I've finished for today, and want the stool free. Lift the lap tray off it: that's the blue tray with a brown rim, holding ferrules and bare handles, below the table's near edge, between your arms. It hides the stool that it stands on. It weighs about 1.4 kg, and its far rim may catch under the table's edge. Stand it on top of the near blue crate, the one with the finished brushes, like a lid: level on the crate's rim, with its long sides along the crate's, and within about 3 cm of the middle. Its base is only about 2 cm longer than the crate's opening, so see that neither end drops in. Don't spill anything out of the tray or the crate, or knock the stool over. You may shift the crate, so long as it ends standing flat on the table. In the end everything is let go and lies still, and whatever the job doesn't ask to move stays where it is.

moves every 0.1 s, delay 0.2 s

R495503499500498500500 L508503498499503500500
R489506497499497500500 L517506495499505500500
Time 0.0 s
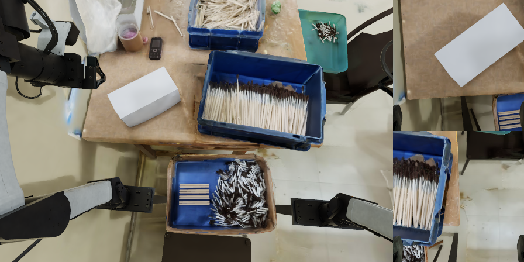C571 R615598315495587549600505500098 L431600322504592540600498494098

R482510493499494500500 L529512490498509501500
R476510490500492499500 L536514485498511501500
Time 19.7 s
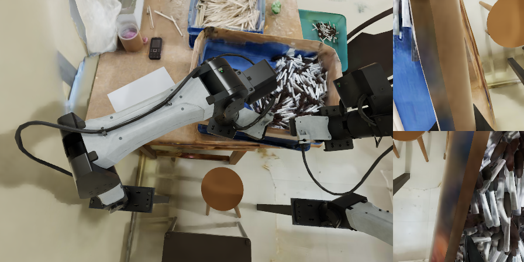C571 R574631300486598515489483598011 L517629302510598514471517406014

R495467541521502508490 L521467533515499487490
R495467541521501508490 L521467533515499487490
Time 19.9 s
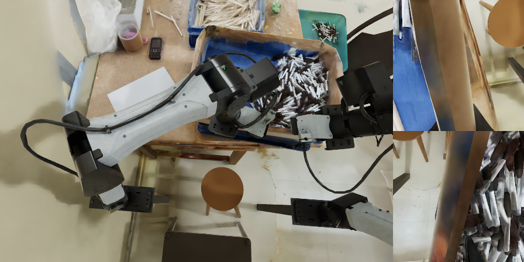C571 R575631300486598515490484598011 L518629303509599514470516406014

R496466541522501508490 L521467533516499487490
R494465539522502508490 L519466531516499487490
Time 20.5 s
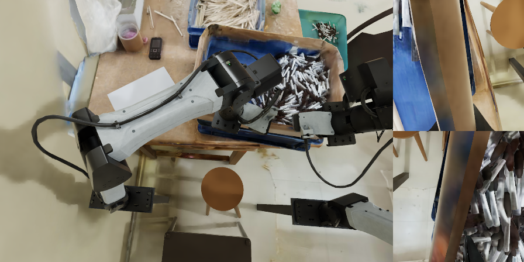C571 R577632303486598515490484598011 L519630305509599514470516406014

R491464535522502508490 L516464527516499487490
R490464535522502508490 L516464527516499487490
R491464535522502508490 L516465527516499487490
R494467538522503506490 L520471532516499486490
R498470542523503504490 L524477537517500484490
R500476543523504504490 L526483538517500484490
R501481543523504504490 L528487538517500484490
R499489534518503505490 L524491529513500487490
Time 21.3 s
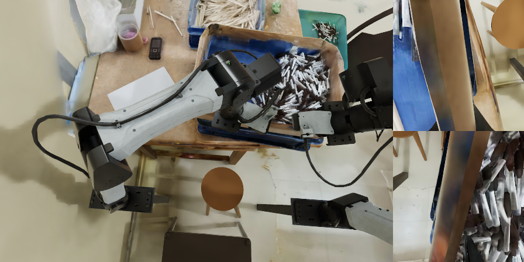C571 R577632304487598515490483598011 L520631306510598514470517406014

R497493526513503506490 L520493523509500489490
R495491523512503506490 L518490520508500489490
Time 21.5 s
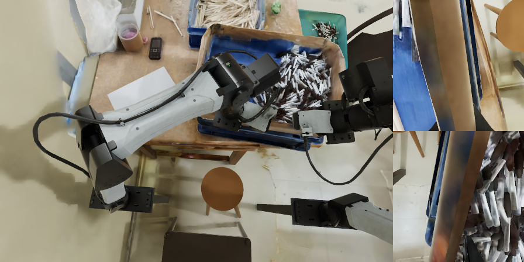C571 R579634305488598516490483598011 L521633308512598515470518406014

R494490521511502505490 L516488517508500490490
R495493517508503505490 L514489514506500491490
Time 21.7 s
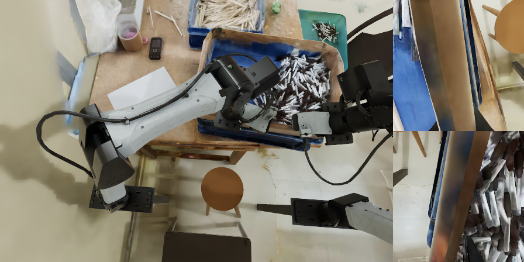C571 R579636304489598515491484598011 L522636308512598513469516406013

R494495513506503505490 L513490512504500492490
R494497511504503505490 L512492510503500492490
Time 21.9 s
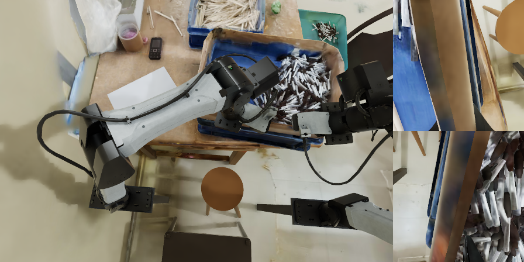C571 R580636305489598515491484598011 L522636308512598514469517406013

R494498511504503505490 L512492510503500492490
R494499508503503505490 L511493508503500493490
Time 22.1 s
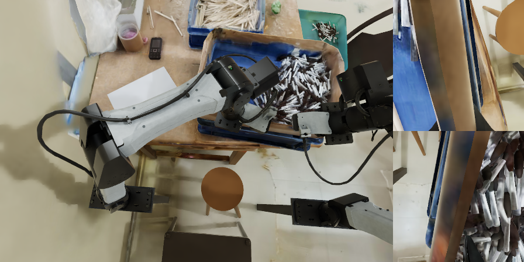C571 R580636305489598515491484598011 L522637308512598513469516406013

R495501506501503505490 L511494506502500493490
R495504504500503505490 L510496505501501493490
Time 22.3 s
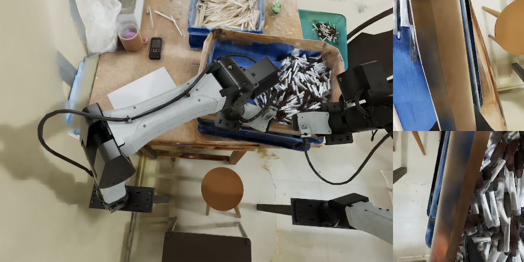C571 R580636305489598515491484598011 L522637308512598513469516406013

R495505502498503505490 L510497503500501494490
R495505502499503505490 L510497504500501494490
R495505502499503505490 L510497504500500494490
R495505502499503505490 L510497504500500494490
R495505502499503505490 L510497504500501494490
R495505502499503505490 L509497504500501494490
R495505502499503505490 L510497504501501494490
R495505502499503505490 L510497504500500494490
R495505502499503505490 L509497504500500494490
R495505502499503505490 L509497504500501494490
R495505502499503505490 L509497504500501494490
R495505502499503505490 L510497504500501494490
R495505502499503505490 L510497504500500494490
R495505502499503505490 L510497504500500494490
R495505502499503505490 L509497504500500494490
R495505502499503505490 L509497505500501494490
R495505502499503505490 L510497504500501494490
R495505502499503505490 L510497504500501494490
R495505502499503505490 L510497504500500494490
R495505502499503505490 L510497504500500494490
R495505502499503505490 L509497504500500494490
R495505502499503505490 L509497504500501494490
R495505502499503505490 L510497504500501494490
R495505502499503505540 L510497504500501494540
R495505502499503505540 L510497504501500494540
R495504501499502504535 L509497504500500494534
R495497500500500503508 L507498503500501495506
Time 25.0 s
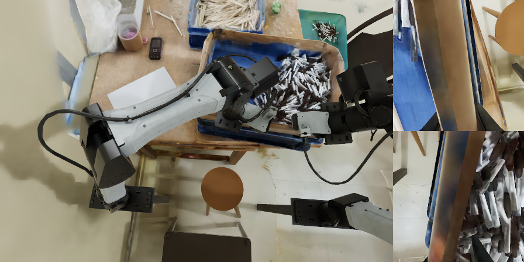C571 R580638305489598514493485599034 L523637308513598513470517406037

R497495499 L505498502499501496500
R498496498 L505498502499501496500
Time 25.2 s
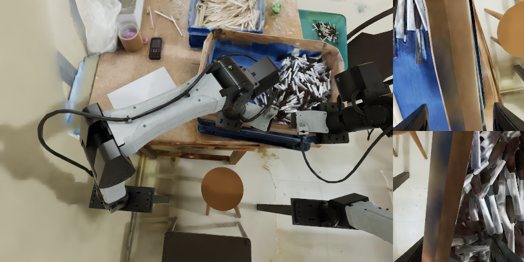C571 R579639305487598514495485599054 L523637309514598514470518406055

R498496498 L505498501499501496500
R499496498 L505498501499500496500
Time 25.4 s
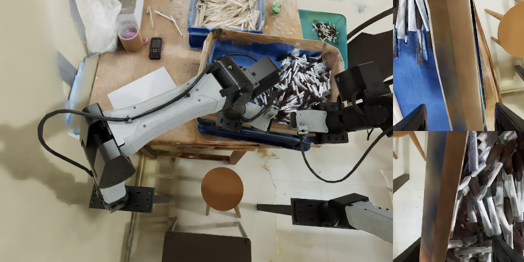C571 R579639306486598514496485599055 L524637309514598514470518406056

R501484495502497500500 L502486500500500495500
R503472492503497501500 L499474498500501495500
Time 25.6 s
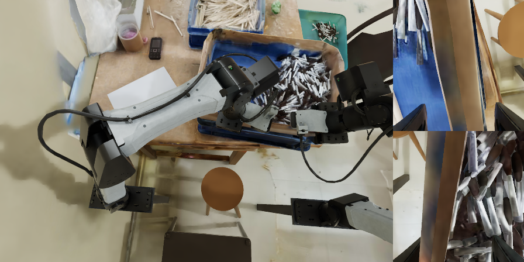C571 R579639306486598514497485599055 L524637309514598514470518406056

R507453487504497500500 L492456495501501494500
R510438482506496500500 L487439491502500493500
R513440473505495499522 L475435483503500493522
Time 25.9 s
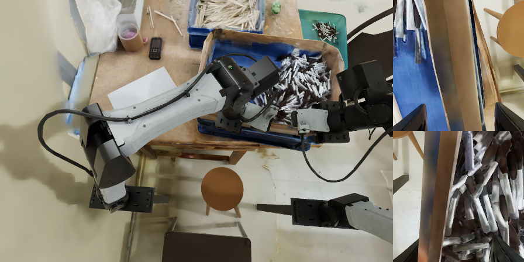C571 R579636306486598515497484599055 L523636308514598514470517406056

R516450463503494497522 L464438476503500494522
R514470463499494496532 L465454477501500496532
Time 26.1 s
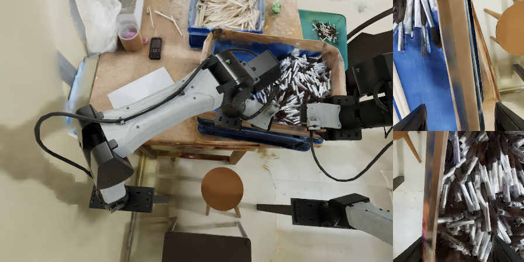C571 R581626306485597521498479598061 L522630308515598514470518406062

R510483469498494496521 L472472482500500498521
R508492477497494496511 L482490487498500500511
